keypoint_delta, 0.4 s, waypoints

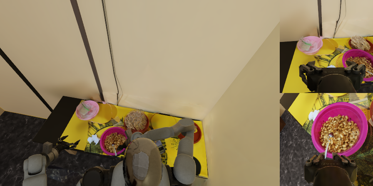R -145 1177 368, -50 86 5, 76 42 50, 25. L -459 1015 396, 27 60 75, 95 -3 -32, 102. Camera 1304, 2 77 63, 100 -2 0

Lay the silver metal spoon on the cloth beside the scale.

R461547498510507512507501503
